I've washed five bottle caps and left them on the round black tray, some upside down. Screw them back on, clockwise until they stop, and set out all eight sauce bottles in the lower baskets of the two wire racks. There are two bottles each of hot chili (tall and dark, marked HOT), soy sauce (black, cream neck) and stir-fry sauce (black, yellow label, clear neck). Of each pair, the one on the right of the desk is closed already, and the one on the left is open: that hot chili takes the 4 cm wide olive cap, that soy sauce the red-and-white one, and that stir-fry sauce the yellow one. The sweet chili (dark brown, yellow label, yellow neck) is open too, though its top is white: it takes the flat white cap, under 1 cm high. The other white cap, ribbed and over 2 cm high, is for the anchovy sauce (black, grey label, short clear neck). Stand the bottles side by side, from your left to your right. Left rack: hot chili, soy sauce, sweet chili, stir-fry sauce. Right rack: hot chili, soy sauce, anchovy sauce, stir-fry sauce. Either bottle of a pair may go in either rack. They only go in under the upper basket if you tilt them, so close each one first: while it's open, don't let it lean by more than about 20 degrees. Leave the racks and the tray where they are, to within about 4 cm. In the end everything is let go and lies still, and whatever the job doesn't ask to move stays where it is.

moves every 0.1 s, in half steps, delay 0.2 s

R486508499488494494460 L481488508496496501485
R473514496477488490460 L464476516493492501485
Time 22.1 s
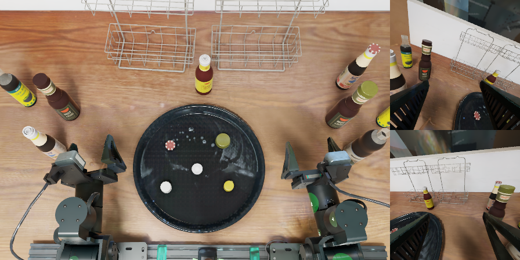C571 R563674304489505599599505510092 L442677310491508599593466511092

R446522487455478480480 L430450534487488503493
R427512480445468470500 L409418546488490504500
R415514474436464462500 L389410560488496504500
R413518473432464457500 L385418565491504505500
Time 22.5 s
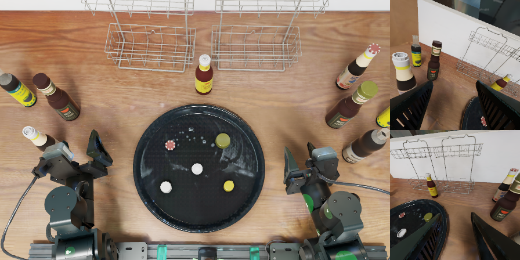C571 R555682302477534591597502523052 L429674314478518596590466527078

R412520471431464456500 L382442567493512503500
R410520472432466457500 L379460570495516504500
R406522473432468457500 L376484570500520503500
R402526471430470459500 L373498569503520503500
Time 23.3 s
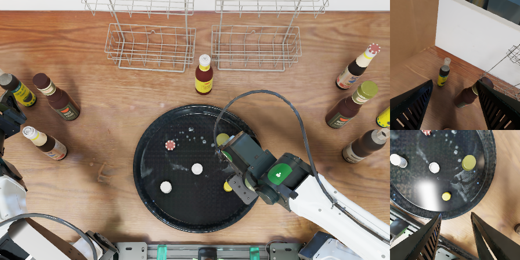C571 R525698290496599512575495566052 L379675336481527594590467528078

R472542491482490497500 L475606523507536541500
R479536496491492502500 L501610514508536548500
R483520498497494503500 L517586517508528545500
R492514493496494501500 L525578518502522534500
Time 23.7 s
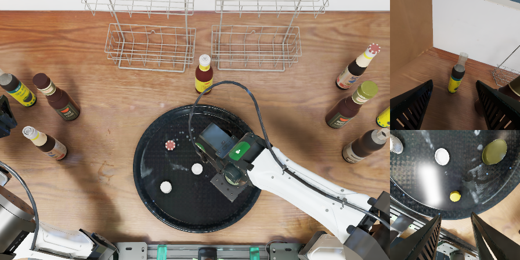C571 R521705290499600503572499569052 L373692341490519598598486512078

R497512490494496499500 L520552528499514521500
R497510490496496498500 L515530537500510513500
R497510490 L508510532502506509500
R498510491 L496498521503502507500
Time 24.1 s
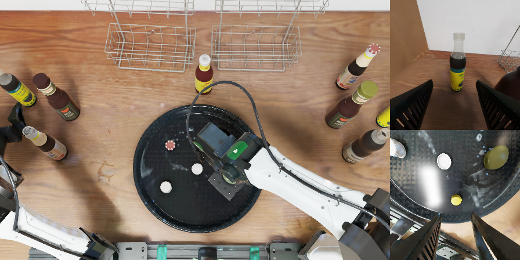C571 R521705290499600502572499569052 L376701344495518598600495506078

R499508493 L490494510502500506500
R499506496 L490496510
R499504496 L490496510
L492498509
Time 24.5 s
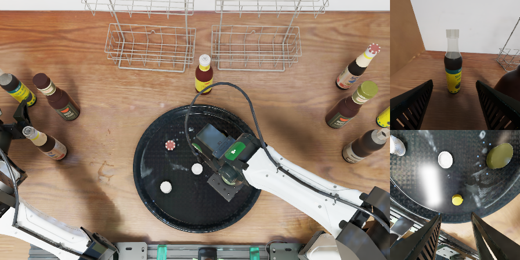C571 R520706289500600501571499570052 L377701345496517598600496505078

L494500505
L498504504
hold
hold
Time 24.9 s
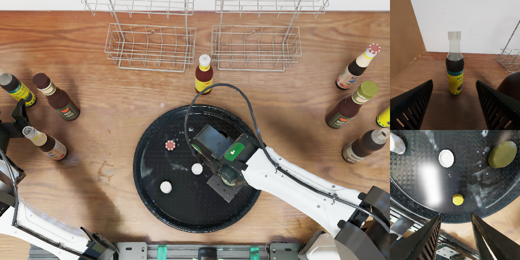C571 R520706289500600501571500570052 L376701346496517598600497505078

hold
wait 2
R503518503 L500504523
R505538503500502500500 L502510547
R511554501 L502514563500500500484
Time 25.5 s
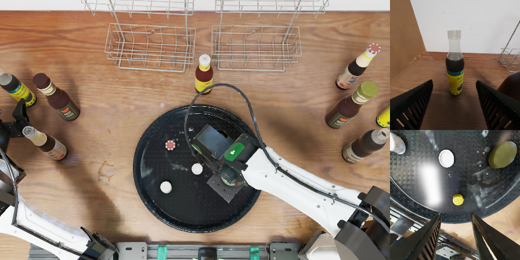C571 R520707289499600501571500571052 L376701347496517599600498504078

R516558500497504500500 L499514562500498497484
R513548500 L494510546500496497491
R510540500 L492508535499494496500
R508532504 L493504516498494494500
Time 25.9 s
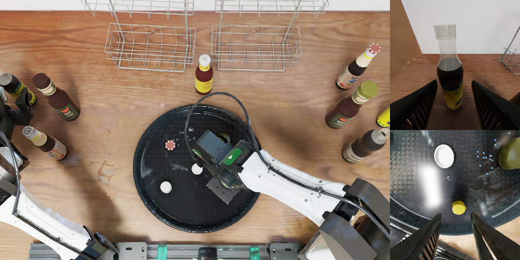C571 R520717289498600501570500571052 L377703358498516599600500502062

R507528505 L494504505499496493500
R508516504 L494504499499496493500
R508506504 L496502498499498493500
R505500506 L497502500
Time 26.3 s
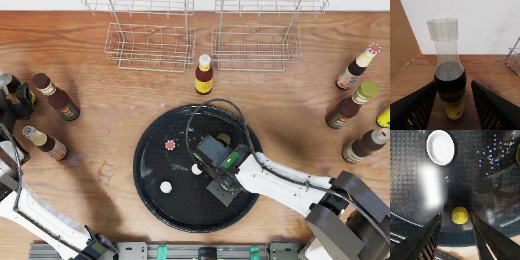C571 R521722289499600501570500571052 L376703360496517599600500504062

R505500506
R505500506
R505500506
R505500506
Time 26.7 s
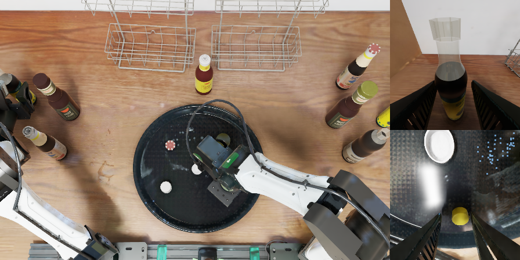C571 R521722289499600501570500571052 L376703360496516599600499504062

R504500505
hold
hold
hold
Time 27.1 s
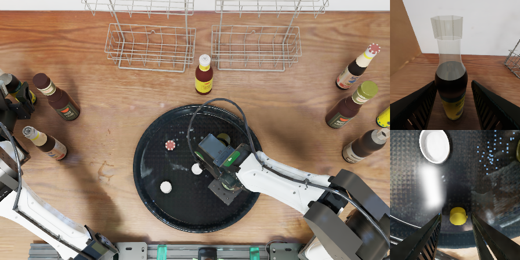C571 R521722289499600501571500570052 L376704360496517599600497504062

hold
R498500501500500500474 L499498498501500502460
R500500500500500500474 L500498500501500502460
R500500500500500500488 L502498499501500502460
L502498499501500502460
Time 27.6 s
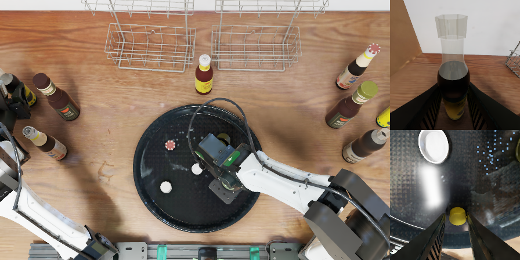C571 R521722289499600501571500570029 L376704360496517598600497505041

L502476499501500502460
L502454499
R498476501 L502420499
R500454500 L502386499
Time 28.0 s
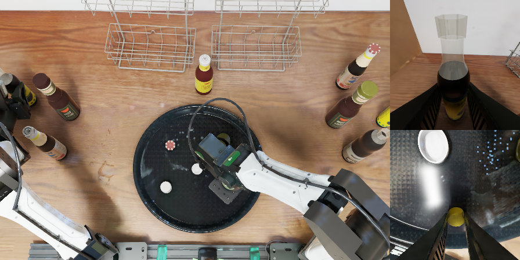C571 R521722289499600500571500570029 L376704360496518598600496505041

R502424509501494502500 L501376502508500509490
R493396526509488508500 L498366504515502516490
R514390546510470512500 L495376507518502519490
R537396552509454511500 L496396508518502519490
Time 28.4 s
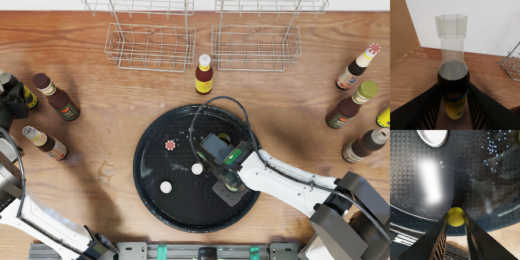C571 R525715288503600496571501571029 L377699359496525597599490507041

R573400564506438508500 L498408510517504517490
R589398572506426508500 L496410508517504517490
R601398580509418508500 L496410508517504517490
R606398579511412507500 L498408510518504519490
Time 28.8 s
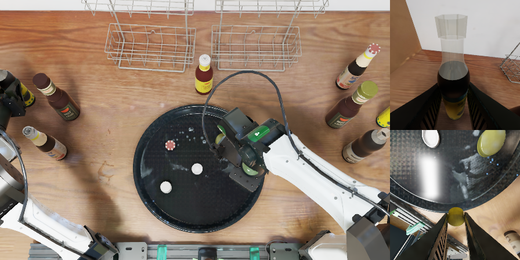C571 R537701295502600494556503583029 L377698359496525597599490507041

R611400577511410507500 L498414510517504517490
R616402576511410504500 L498434507513504513490
R616410573511412501500 L501462504509504508490
R615418569507412499500 L504492502
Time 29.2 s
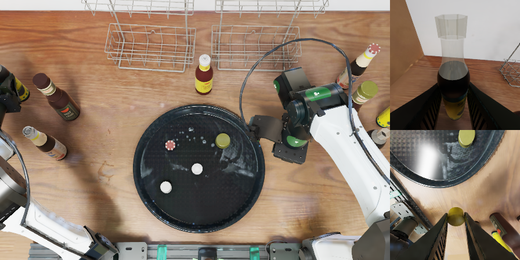C571 R557685307500600497526503597029 L376688360495518598600496506041

R603428558507420497500 L504508499
R590436551509428498500 L502510499
R563452534506444498500 L500510497
R544464526505456496500 L500510497
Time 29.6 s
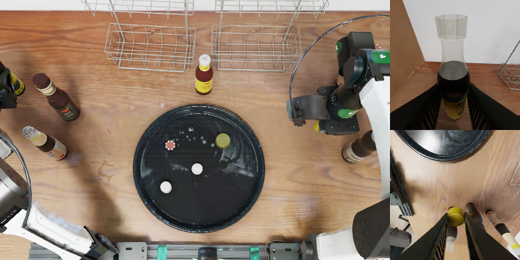C571 R575674317499600500492500600029 L376685360496516599600498504041

R521476514503470497500 L502510499
R511482507503482497500 L502510499
R504486502503492497500 L502510499
R504486502 L500510497
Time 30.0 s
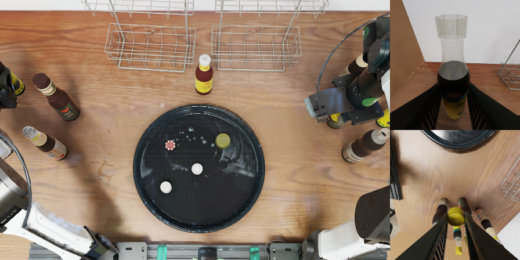C571 R580672320500600501475499597029 L376685360496516599600498504041

R503486500 L502510499
R503486500 L502510499
R503488500 L502510499
R503492500 L500510497
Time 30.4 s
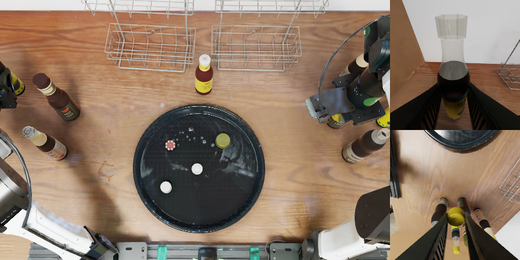C571 R580671320500600501474499596029 L376685360496516599600498504041

R503494500 L500510497
R502496499 L500510497
L502508499
L500508500
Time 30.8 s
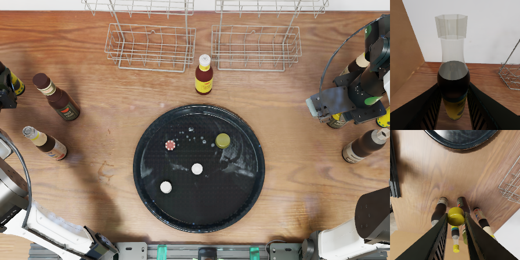C571 R580670320500600502474498596029 L376685360496516599600498504041

L500506500
L499506498
L500506500
L500504500
hold
L498504501
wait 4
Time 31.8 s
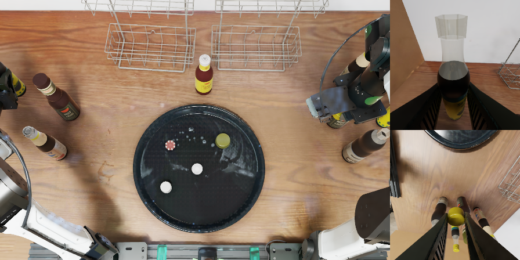C571 R580670320500600502474498596029 L376686360496517599600498504041

hold
L511478504500502500490
L523458510502504499490
L548412518504510499490
L571358527511518504490
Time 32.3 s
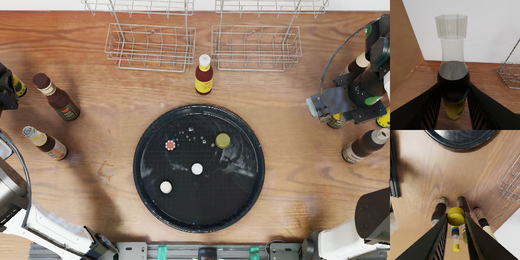C571 R580670320500600502474498596029 L377688360497520598600495504041

L596316530516522507490
L609298533522526511490
L625312527520526509490
L636336521517528505490
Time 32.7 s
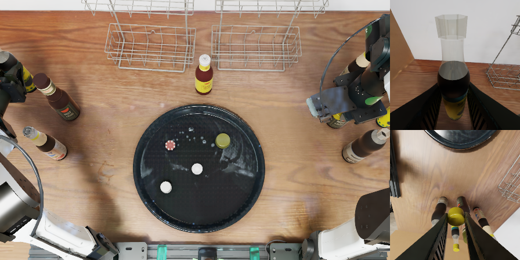C571 R580670320500600502474498596029 L390675363506522597600492495041

L648368514511528501490
L651384511508526501490
L656408502506526501490
L656424495504524502490
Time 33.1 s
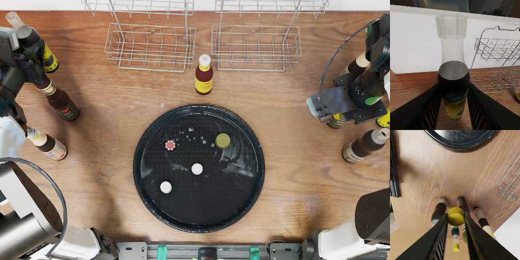C571 R580670320500600502474498596029 L415661367523522595597491478041

L654434486504524502490
L654446480503524500490
L652460472502526499490
L653474466497526497490
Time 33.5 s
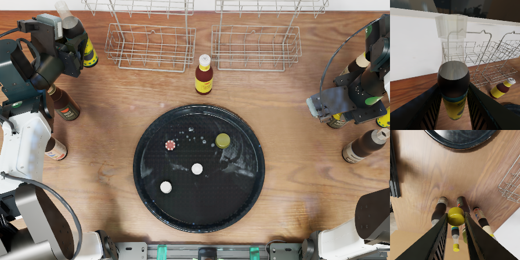C571 R580670320500600502474498596029 L446656366541524588591491460041

L651488460496528498490
L650492456497528497490
L648502454499528498490
L646512454496528498490
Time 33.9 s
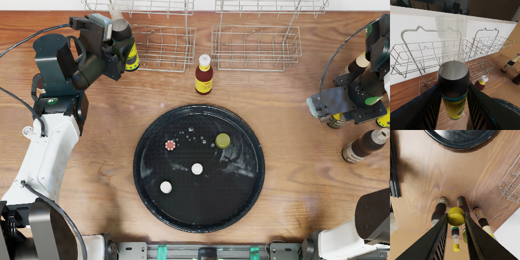C571 R580670320500600502474498596029 L474658360556528578582489444041

L643512454499526498490
L641516455500526497490
L640528453499524498490
L637542453495524497490
